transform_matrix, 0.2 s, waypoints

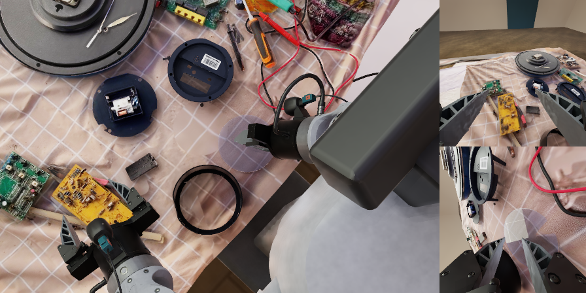R 178 -53 23, 55 39 -74, -61 -43 -67, 29. L 265 198 208, 82 -11 -57, -13 -99 0, 83. Camera 87 112 1139, 11 -11 -99, -73 -68 0
right matrix: 0.578 -0.607 0.545 0.178 -0.816 -0.427 0.389 -0.053 -0.004 -0.670 -0.742 0.023; gripper: 0.029
left matrix: 0.560 -0.135 0.817 0.265 -0.073 -0.991 -0.113 0.198 0.825 0.004 -0.565 0.208; gripper: 0.083

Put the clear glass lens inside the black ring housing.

right matrix: 0.578 -0.611 0.542 0.175 -0.816 -0.433 0.383 -0.056 0.000 -0.663 -0.748 0.021; gripper: 0.030
